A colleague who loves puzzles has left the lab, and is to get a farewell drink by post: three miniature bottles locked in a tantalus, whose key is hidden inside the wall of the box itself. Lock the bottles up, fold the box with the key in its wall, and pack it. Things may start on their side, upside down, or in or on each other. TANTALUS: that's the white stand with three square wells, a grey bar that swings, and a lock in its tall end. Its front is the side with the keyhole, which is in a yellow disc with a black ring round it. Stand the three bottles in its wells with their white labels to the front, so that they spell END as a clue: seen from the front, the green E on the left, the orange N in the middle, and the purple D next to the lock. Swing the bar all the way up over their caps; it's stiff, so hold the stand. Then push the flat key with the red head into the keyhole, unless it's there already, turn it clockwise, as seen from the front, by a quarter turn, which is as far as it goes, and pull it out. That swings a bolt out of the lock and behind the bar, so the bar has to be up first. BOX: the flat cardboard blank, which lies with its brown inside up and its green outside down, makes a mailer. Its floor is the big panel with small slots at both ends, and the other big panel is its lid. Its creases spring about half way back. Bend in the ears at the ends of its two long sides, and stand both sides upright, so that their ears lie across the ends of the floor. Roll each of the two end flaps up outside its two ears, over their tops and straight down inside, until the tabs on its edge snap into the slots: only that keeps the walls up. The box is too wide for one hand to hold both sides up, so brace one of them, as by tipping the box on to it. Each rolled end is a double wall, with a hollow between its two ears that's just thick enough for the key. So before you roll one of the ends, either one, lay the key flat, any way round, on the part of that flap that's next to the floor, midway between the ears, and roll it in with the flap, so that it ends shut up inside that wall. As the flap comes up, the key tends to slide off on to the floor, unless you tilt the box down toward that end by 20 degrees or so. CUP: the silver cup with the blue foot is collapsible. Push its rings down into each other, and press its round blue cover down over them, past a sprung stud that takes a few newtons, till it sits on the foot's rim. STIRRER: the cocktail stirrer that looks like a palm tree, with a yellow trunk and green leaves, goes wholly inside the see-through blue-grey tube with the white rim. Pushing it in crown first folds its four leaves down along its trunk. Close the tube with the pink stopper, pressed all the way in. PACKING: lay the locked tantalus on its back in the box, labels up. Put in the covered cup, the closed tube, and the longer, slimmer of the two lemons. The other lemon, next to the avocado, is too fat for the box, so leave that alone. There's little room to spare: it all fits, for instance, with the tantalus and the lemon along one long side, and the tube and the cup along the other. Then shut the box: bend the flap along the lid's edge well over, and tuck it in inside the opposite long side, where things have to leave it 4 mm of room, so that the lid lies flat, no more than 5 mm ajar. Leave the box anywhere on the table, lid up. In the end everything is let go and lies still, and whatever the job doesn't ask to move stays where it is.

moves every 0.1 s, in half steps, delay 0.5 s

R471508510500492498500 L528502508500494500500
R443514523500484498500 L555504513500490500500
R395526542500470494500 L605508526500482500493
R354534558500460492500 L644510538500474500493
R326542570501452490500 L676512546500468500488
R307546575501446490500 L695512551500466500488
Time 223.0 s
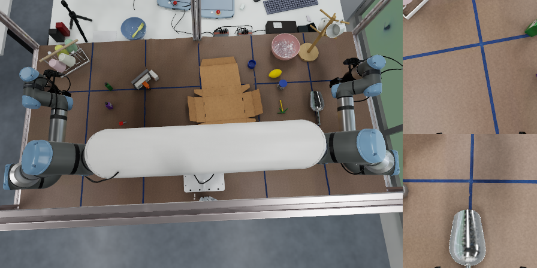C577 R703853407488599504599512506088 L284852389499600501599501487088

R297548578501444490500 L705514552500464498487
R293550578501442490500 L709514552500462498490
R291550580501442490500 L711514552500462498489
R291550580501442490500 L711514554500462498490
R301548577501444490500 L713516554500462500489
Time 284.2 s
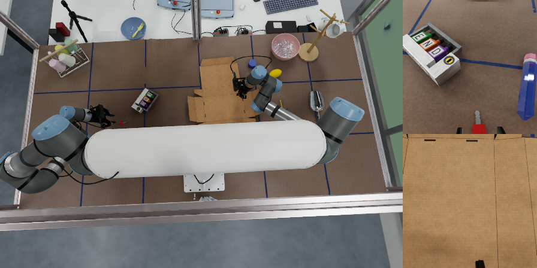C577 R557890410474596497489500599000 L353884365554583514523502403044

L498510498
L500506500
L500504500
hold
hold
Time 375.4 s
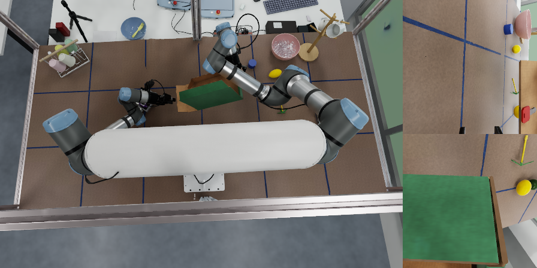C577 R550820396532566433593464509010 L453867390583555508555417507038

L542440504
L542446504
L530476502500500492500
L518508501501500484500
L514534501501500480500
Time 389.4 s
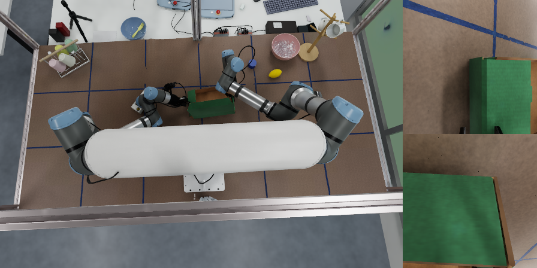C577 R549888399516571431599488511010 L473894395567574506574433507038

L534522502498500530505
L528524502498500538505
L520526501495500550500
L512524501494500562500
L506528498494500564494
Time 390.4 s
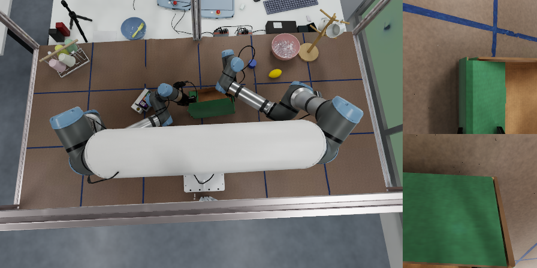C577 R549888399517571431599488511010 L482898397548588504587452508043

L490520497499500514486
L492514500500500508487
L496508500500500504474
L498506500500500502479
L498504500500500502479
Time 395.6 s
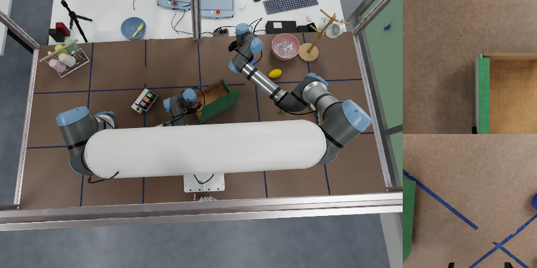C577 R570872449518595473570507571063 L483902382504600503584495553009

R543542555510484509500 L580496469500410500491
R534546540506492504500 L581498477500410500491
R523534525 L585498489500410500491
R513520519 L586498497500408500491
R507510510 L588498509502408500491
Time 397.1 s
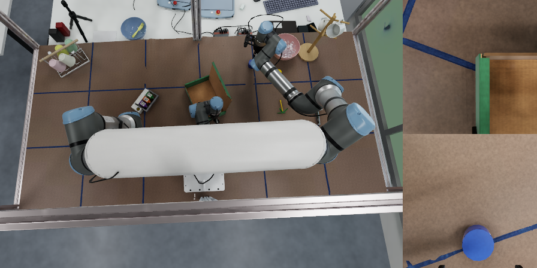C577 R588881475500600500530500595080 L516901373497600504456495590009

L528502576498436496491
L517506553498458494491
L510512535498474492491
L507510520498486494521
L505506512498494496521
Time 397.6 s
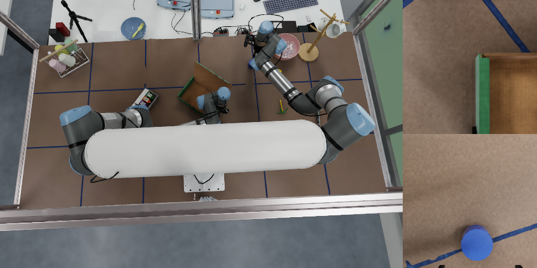C577 R588880476500600500530500595080 L526902387497600501416497555009

L504502508500496496521
L504498506500498498521
L502496506500500498516
L502496506
L500496504
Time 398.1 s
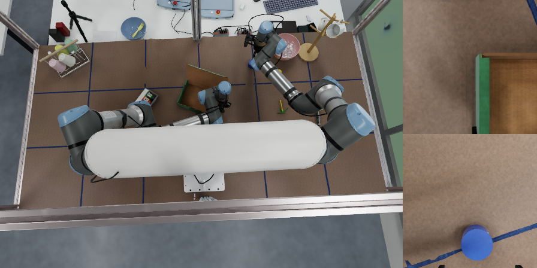C577 R588880475500600500530500595080 L529904394499600500406499535009

L500498504
hold
hold
hold
hold
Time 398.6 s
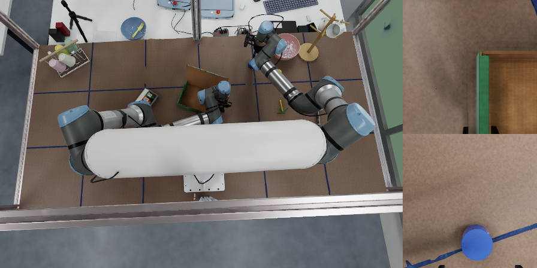C577 R588880475500600500530500595080 L529904394500600499406500534030

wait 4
R500524500 L500470498
R500546500 L500442498
R498584502 L500410498
R498614504 L496390500
R496620504 L482400501500502500500
R498618502 L472412500500506500500
R498600500 L442438499500518500500
R498582500 L416460499500528498500
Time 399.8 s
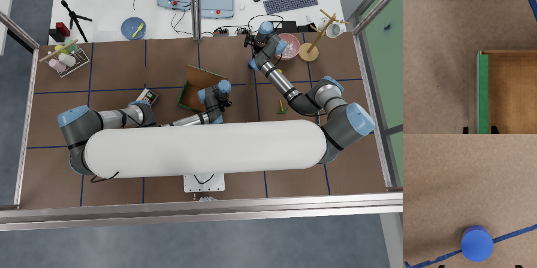C577 R588882475500600500530500595080 L530900395501600500406501535030

R500556500 L370476496502544498500
R500536500 L332486496502556496500
R500520500500500500460 L304490495502566494505
R500510500500500500460 L286492494502572494505
R500506500500500500460 L276492493502576494507
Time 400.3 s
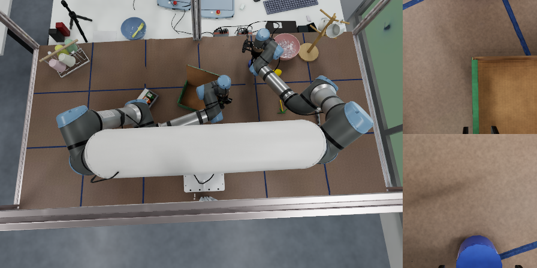C577 R588899476500600500530500595080 L527886395501600500407501537030

L272492493502578494507
R500502500498500500460 L270492493502578494506
R500502498498500500460 L270492493502580494500
R500500498498500500460 L272492493502580494505
R500500498498500500460 L272492493502580494500
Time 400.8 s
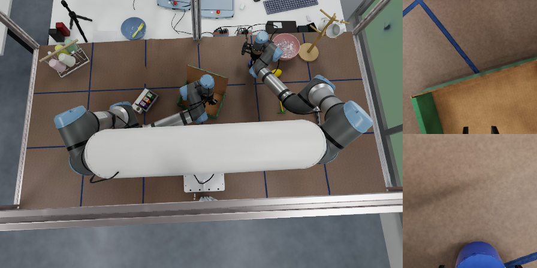C577 R588904476500600500530500595072 L503884394503600500422503562032

R502500496 L272492493502580492505
L272490491502578492500
L272490491502578492500
L272490491502578492500
L272490491502580494500
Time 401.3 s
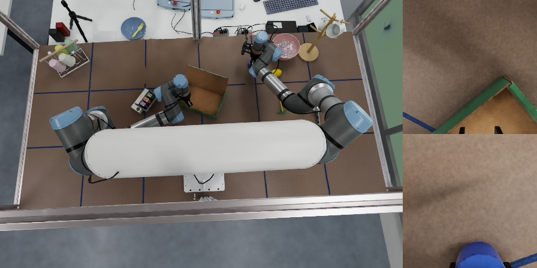C577 R588904476500600500530500595057 L469883393506600499454504589039

L272490491502580494500
L272490491502580494505
L272492491502580492505
L288492492502574492506
L304492491502568492507
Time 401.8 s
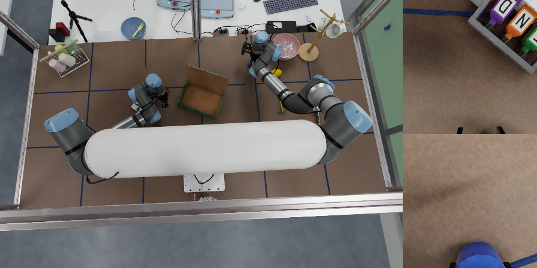C577 R587904476500600500530500595057 L435882392509600497493504600043

L344494493502554494500
L378496493502540496500
L420498495500526498500
L450500497500514500500
L472500498500508500500
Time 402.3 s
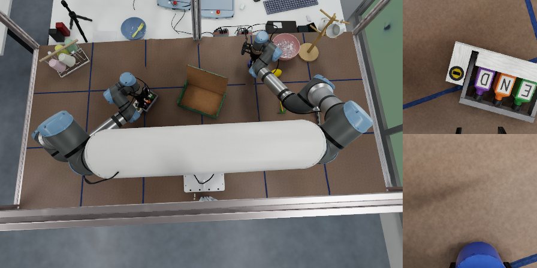C577 R587904476500600500530500595057 L402881392511599494534502594047

L484502497
L490502497
L494502498
L496502498
hold
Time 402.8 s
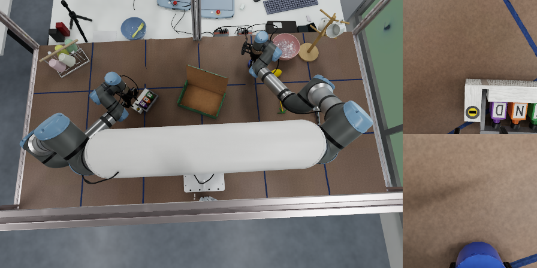C577 R587904476500600500530500595057 L385880391512599493553500585050

hold
hold
hold
hold
hold
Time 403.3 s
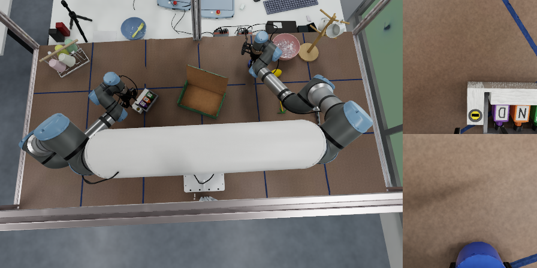C577 R587904476500600500530500595057 L384880391512599493554500584050

L504520498
L504542496
L508572492500504500495
L509596490500506500495
L511598491500504500495
L511592491
L510576493
L508564494
L508544496
L506528498
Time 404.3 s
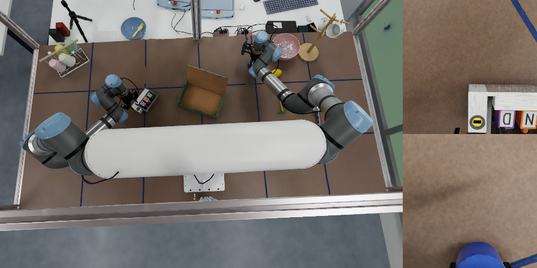C577 R587904476500600499530501595057 L384887390511599492554500584048

L504514500500502500460
L504508500500502500460
L502502500500502500460
hold
L500498500500500500466
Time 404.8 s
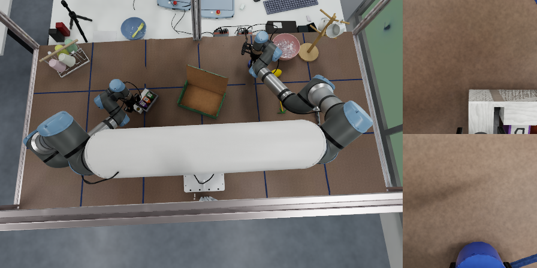C577 R588904476500600499530501595057 L385898389511599492555500584044

L500498500500500500470
L500498500500500500470
L500498500500500500470
hold
hold
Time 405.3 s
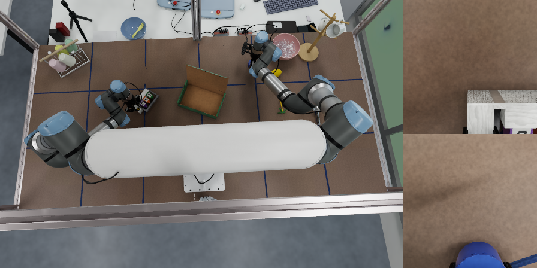C577 R588904476500600499530501595057 L385900389511599492555500583030

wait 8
R502476502 L500476500
R502452502 L500454500
R500426500 L508436502
R498404498 L518424503
R497404482502504500490 L550420509
R496410468502508500490 L579418513
R496428438502516500490 L619416519
R495444412502524500490 L651414525
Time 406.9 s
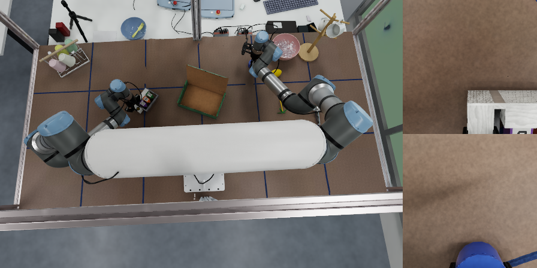C577 R588903475500600499530501595057 L386898389511599492555500583031

R493460383502530500490 L665428526500482500490
R492472363502534500490 L671442524500464500490
R489482349500536500490 L673462526500444500490
R489484343500538500490 L673476526500428500490
R487486341500540500490 L673488526500418500490
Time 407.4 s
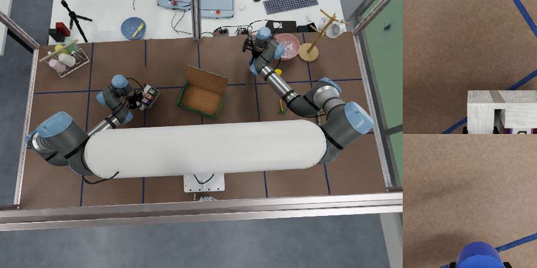C577 R588890471500600499533501594057 L394886390511599492555500583031

R487488341500540500490 L673496526500412500490
R487488339500540500490 L671502526500410500490
R489488339502538500490 L673504526500408500490
R489488339502538500490 L673504526500408500490
R489488339502538500490 L673504526500408500490
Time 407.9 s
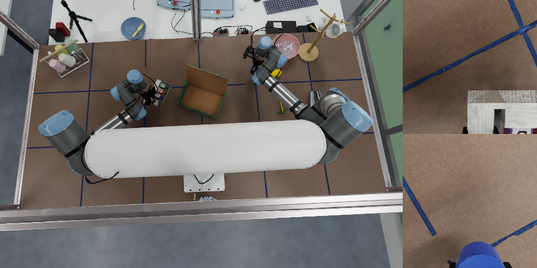C577 R587886451500600499549501587057 L419878394513599495537500593031

R489488339502540500490 L673504526500408500490
R487488341500540500490 L673504526500408500490
R487488341500540500490 L673504526500408500490
R487488341500538500490 L673504526500408500490
R489488341500538500490 L673504526500408500490
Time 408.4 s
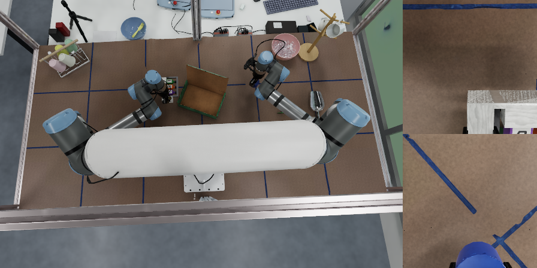C577 R586884427500600500566500575057 L444877399514599501491500600031

R489488339502538500490 L673504526500408500490
R489488343502538500490 L673504524500408500490
R489488345502538500490 L671504524500408500490
R487488371502532502490 L649504521500418500490
R490490393500526502490 L629506518500430500490
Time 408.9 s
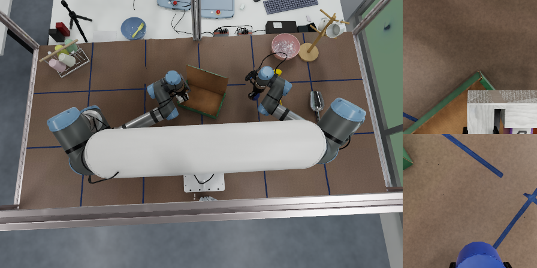C577 R584883403500600500580500560057 L470878403511599507446500584031

R492492429500518502490 L591510511500452500490
R492494457500510502490 L562516508500470500490
R493496478 L536514502500484500490
R494498492 L520512501500492500490
R494498498 L512506499
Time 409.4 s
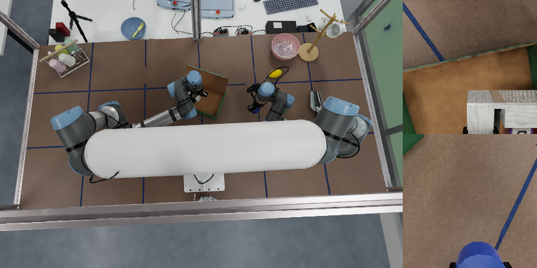C577 R583882380500600500590500544057 L494879407507599512413500550031

R496498500 L508504498
R496498500 L506502498
L506502498
L506500498
L504500500
